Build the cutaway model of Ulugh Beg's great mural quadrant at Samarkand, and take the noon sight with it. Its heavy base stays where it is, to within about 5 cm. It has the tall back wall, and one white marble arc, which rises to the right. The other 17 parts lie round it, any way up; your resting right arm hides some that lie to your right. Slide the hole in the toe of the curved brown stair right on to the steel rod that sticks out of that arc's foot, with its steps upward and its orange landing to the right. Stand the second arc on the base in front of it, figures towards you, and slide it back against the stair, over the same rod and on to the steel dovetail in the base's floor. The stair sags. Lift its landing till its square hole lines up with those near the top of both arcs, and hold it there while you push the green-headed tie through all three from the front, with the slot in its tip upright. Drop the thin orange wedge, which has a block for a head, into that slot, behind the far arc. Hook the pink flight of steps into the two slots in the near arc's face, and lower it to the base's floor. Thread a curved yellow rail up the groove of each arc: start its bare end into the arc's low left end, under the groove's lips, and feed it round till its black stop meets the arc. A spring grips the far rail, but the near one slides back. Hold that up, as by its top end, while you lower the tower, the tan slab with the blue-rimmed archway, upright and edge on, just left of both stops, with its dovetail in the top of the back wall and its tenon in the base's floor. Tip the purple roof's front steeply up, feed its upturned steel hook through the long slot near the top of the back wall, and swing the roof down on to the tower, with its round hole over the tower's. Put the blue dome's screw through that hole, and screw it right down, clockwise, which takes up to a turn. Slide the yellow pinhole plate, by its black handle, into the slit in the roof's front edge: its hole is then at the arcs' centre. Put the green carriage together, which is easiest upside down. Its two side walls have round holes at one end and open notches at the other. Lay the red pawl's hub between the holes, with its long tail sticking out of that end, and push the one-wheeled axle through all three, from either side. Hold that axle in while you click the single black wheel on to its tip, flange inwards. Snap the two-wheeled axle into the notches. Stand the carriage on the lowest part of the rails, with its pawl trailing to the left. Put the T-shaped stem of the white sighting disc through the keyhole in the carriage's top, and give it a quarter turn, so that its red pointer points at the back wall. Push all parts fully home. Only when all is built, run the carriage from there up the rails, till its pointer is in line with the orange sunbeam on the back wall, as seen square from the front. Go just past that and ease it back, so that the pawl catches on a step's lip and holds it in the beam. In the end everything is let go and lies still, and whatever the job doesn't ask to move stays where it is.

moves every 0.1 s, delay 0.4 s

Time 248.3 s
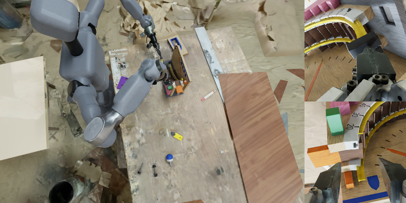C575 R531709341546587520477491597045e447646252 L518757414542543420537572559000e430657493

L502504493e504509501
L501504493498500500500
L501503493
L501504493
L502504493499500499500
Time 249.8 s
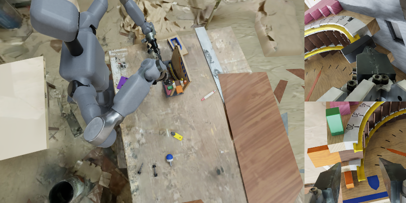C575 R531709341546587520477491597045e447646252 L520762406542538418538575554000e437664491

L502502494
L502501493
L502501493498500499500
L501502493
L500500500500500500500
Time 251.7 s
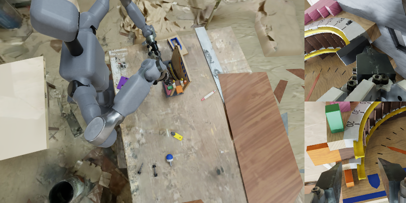C575 R533712341547586520476491597037e448646252 L522765403543535417539576552000e440667490

R504506500
R505507500
R504508501
R503508502
R503508502
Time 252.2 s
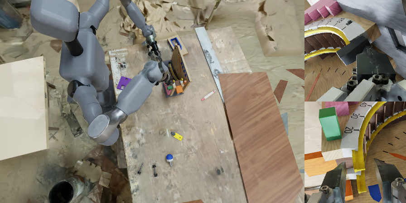C575 R535717343547586520476491597034e451646254 L522765403543535417539576552000e440667490

R502505501e500493504
R501503500e499493504
R501500498
hold
hold
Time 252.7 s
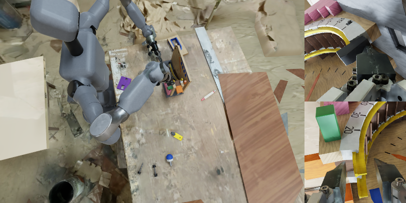C575 R536720344546586520476490597034e452646255 L522765403543535417539576552000e440667490

hold
R500499500500500500466
R500500500500500500466
R500500500500500500476
R500500500500500500487
R500500500500500500487
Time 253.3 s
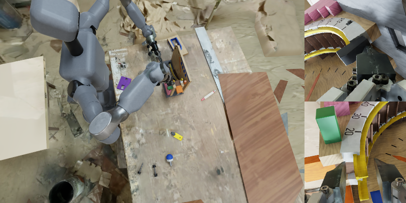C575 R536720343546586520477491597024e452645256 L522765403543535417539576552000e440667490

R500500500500500500487
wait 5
R500499500
hold
hold
hold
hold
L495496509499500500540
L490493519499500500540
L497493530506503499540
L506495536512506499531
L519493536515508498518
L522497534516510498509
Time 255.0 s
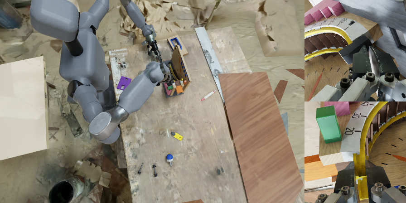C575 R536720343546586520476491597014e451644256 L519763405543534416540576551025e439666490

L523498531517510498500
L523498531518509498500
L521497528518510498500
L521496526518510498500e515488481
L520497524518510498500e515490480
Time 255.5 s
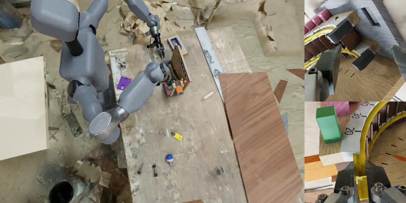C575 R536720343546586520476491597014e451644256 L524761419528553420550563560056e440658487

L520495521517510498500
L519495519517510498500
L517497521517510498500
L516497519517510498500
L516497519517510498500
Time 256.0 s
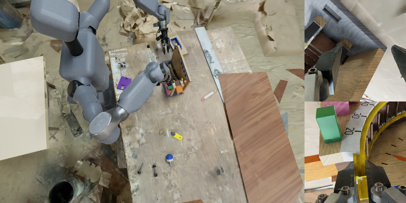C575 R536720343546586520476491597014e451644256 L531761429514575435564542564056e449651476

L515497518517510498500
L514497519517511498500
L514497519517511499500
L515496520517510498500
L513497520516510498500
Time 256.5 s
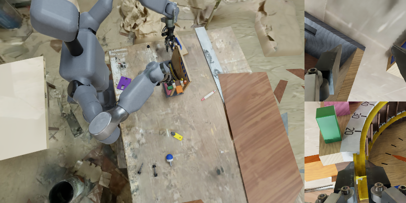C575 R536720343546586520476491597014e451644256 L538760437505591458578523559056e457647462

L511497519514509499500
L510497516511506499500
L508498514508504499500e502502499
L506498513507504499500e500502503
L506497508505503499500
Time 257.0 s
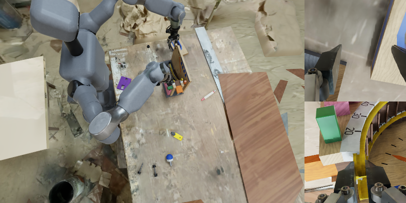C575 R536720343546586520476491597014e451644256 L543758444501599484588507546056e463645450

L505497507505503499500
L505498509505503499500
L505497512506503499500
L505498510504502499500
L503499506e499502507
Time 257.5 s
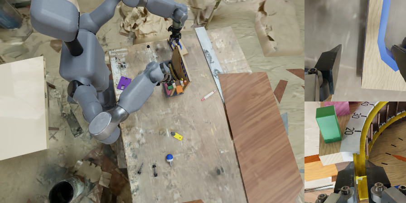C575 R536720343546586520476491597014e451644256 L546757448501600496592501540056e464646447

L501499505e498502509
L501499501
hold
L501500504
L501500504
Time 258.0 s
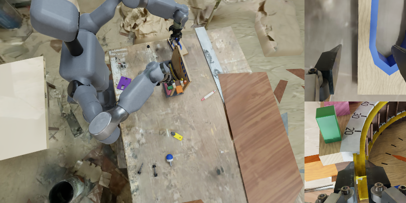C575 R536720343546586520476491597014e451644256 L547757451501600501593499537056e465646446

L501500504
L501500503
L501499503
L501499503
L501500503
L501500503
L501500503
L501499503
L501499503
L501500502
L501500502
L501500502
L501500502
L501500502
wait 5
L500513501500499500495
L501523501501499500495
L499523500
L500518498
L501515498e501511509
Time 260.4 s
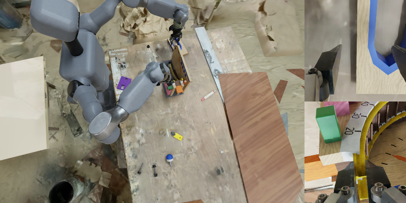C575 R536720343546586520476491597014e451644256 L548758452502600501593498537055e465648447

L500515497e501511510
L500511495
L501508497
L501506499
L501507499
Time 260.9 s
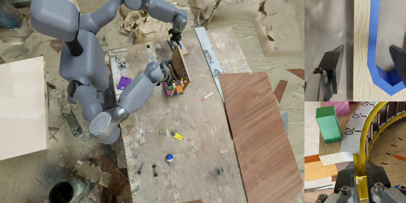C575 R536720343546586520476491597014e451644256 L547768453501600502592498538051e467653449

L500507498
L500508498e499506507
L500507497e499506508
L500504496
L500500496
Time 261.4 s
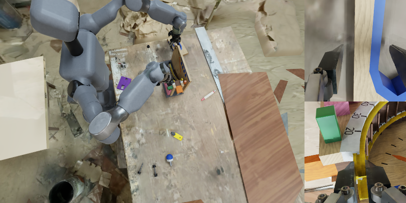C575 R536720343546586520476491597014e451644256 L548772453501600502592498538051e467656450

L500499498
hold
L501499499
L501499499
hold
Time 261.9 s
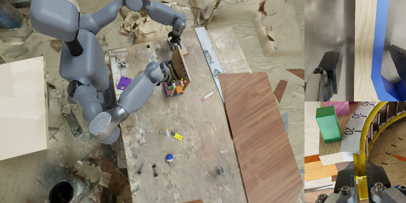C575 R536720343546586520476491597014e451644256 L548774452501600502592498538051e467658451

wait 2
L500500499500500500460
L500500499500500500460
L500500499500500500460
L500500499500500499476
L500500499500500499476
L500500499500500500476
